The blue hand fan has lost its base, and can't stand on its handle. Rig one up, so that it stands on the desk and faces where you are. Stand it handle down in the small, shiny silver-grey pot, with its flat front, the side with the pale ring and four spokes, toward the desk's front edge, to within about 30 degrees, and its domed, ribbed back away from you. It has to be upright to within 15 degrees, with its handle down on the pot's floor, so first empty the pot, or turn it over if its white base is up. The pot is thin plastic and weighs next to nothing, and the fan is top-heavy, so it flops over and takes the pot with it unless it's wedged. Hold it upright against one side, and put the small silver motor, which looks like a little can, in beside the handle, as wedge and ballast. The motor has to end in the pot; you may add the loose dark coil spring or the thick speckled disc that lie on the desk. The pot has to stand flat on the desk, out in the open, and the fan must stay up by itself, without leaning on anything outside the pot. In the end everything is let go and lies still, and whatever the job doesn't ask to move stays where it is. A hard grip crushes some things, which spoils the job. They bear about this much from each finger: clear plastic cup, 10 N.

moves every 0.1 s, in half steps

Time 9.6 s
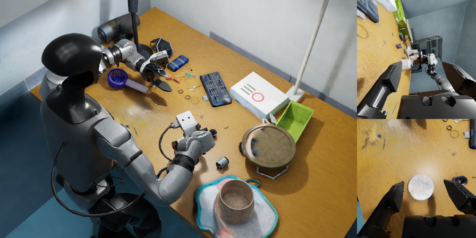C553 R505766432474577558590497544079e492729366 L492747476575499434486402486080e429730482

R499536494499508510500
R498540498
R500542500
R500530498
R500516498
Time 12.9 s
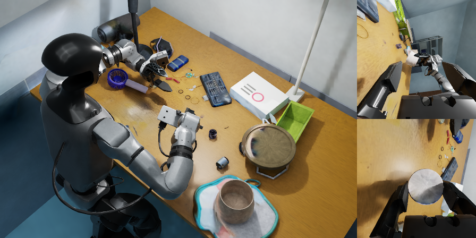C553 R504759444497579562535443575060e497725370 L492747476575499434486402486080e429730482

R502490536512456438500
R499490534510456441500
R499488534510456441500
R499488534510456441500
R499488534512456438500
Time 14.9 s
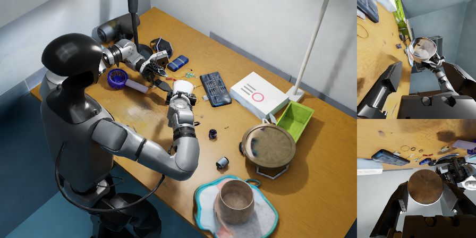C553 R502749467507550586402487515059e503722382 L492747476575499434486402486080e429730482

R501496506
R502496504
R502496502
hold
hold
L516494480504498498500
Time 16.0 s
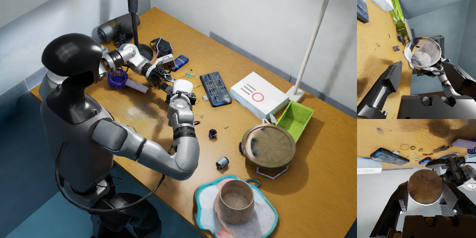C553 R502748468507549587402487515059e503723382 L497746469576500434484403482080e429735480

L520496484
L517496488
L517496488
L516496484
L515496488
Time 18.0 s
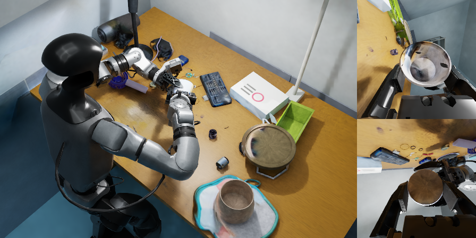C553 R502748468507549587402487515059e503723382 L504746465577500436484403482064e433735477

hold
R500502500498500502517
R500502500500500502517
R502502500500500500510 L502502504
L501506508
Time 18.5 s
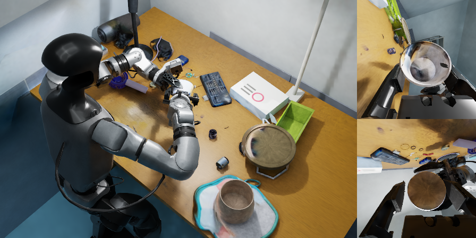C553 R502748468507549587402487515075e503722382 L504745463575498434483403484064e433735477

L501506506
L500508504
R498488476 L500506502
R497474450 L500506502
R504492421480502502471 L497510514516496498500
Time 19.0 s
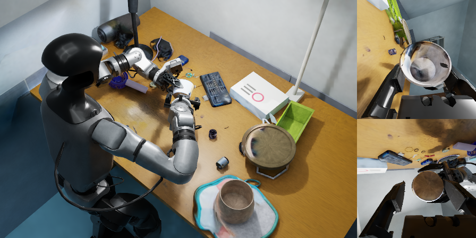C553 R504747461509552585402488517070e502719378 L504745464576499435484403482064e433735477

R509510411464504504471 L495514527532492497500
R538538416451516509483 L491524527552494495500
R559556424447524513500 L490530517564496494500
R581558425449534515500 L489538513572498493500
R590564412447538513500 L489536509573498491500
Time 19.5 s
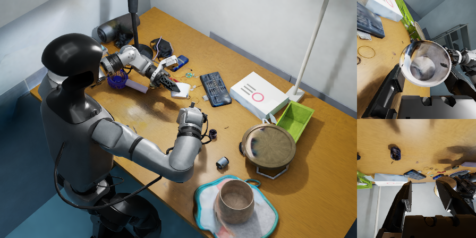C553 R515754445516577562406492534047e501709374 L502753469579522443483419444063e427739479

R584552399451540515500 L491534509573500491500
R578538394453540517500 L489536511573498491500
R564528381454542519500 L489534511573498491500
R554526374454542521500 L487532509573496489500
R529532387460538520500 L487532511573496489500
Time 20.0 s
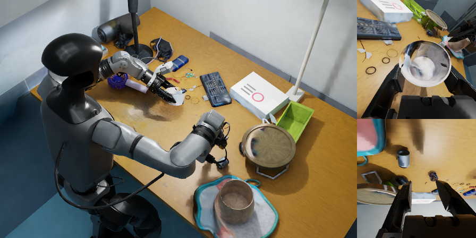C553 R529761426519593532419497559047e502708376 L499761471581543460481455413063e419743479

R514538398466534520500 L485532512573496489500
R502528439479520514500 L489532509561496492500
R499514468489510507500 L489534507552496493500
R499506486494504503500 L495534507532496495500
R499502492 L497530508520498496500
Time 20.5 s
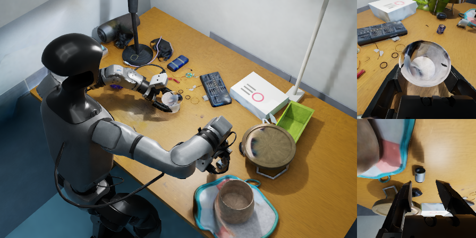C553 R531765414516598515428500570047e502708376 L495770472584551481480495402063e412748477

R499502494 L501528506508498497500
R497502494 L500532504
R500500496 L500522504
L502508502
L500504502500500498517
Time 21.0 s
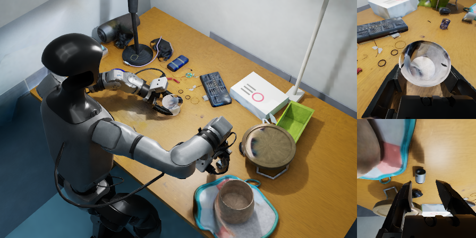C553 R531766413515598514429500570047e502708376 L496774473584551483481498402066e412749475

L500504502500500500517
L500502502500498498511
hold
hold
L500496502
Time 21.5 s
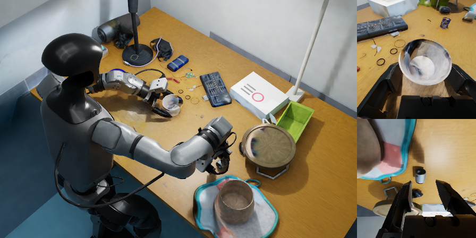C553 R531766413515598514429501570047e502708376 L495775473584551483481498402079e411749475

hold
L474482505
L449468511
L423454516506506503462
Re498488500 L417446510512512503462
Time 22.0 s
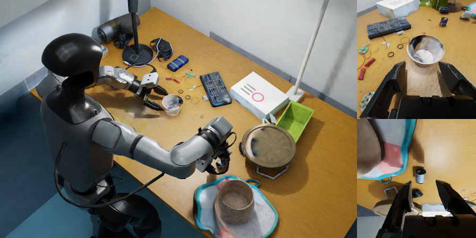C553 R531765413515598514429501571047e502708376 L486770476584552485481502402057e404746477

Re498488500 L440454502533534507475
R498504498 L464470500551550511494
R492506501 L482486498566560515500
R496500502 L479500496568562517500
R498498504 L476508498568562519500
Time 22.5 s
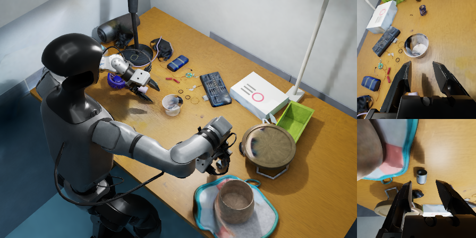C553 R531766413515598514429501571047e502707376 L479763476572566478444535425042e400734485

R500498504 L474510503566562517500
L474510505566562517500
L473506509566564515500
L471508513566564515500
L470508519566564515500
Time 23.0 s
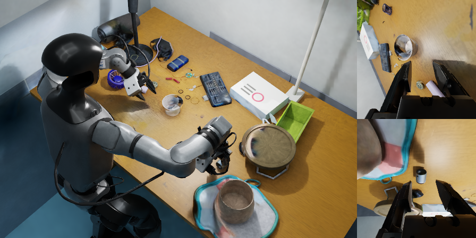C553 R531766413515598514429501571047e502707376 L474763475554582483416552485042e402725488

L470508519566566515500
L470506521564566514500
L468504525562568516500
L467502528562568516500
L467500530560568518500
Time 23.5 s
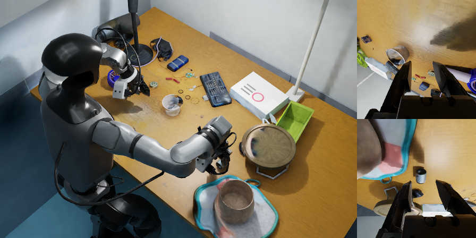C553 R531766413515598514429501571047e502707376 L468763478541591498423536553042e403720490

L465498532558568518500
L467498533556570520500
L465500536555570523500
L466504540555570527500
L468506541553570529500
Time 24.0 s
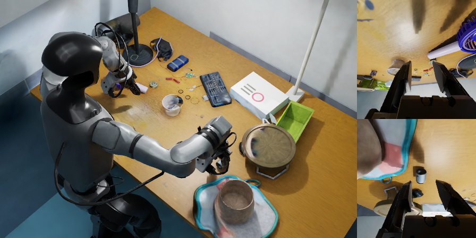C553 R531766413515598514429501571047e502707376 L462762483533593517465496593042e406715490

L470510545552570533500
L469512549550568535500
L469512549550566539500
L469510551550564539500
L475502549544556536500
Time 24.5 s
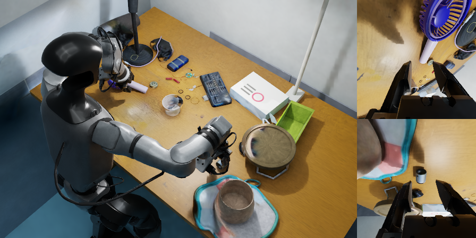C553 R531766413515598514429501571047e502707376 L457765490523591533518463591042e412715490

L478500544539548530500
L485500532526526519500
L488504519513508511500
L493504511
L497500508
